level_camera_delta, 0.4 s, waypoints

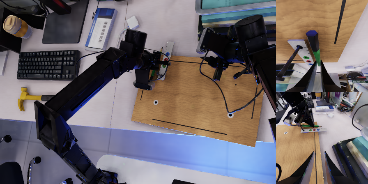R -119 756 315, -80 50 33, 37 0 93, 27. L -295 791 338, 13 93 33, -95 2 32, 10. Camera 830, -41 88 25, 91 42 0

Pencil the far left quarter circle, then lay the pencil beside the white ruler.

R500500500500500500501 L497501500500500502490
